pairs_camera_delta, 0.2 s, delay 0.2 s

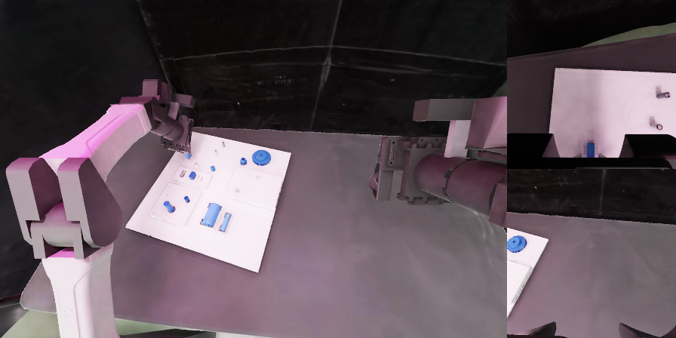R 261 31 397, 4 -20 98, 100 0 -4, 74. L -220 -56 689, 16 10 98, 96 20 -18, 19. Camera 566, -3 -57 -82

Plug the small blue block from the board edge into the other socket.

R: position x=+0 y=+0 z=+0 rotation rx=-0.1 ry=+0.0 rz=+0.0 | L: position x=+1 y=+3 z=+8 rotation rx=-0.5 ry=+0.4 rz=-0.3 grip=+1
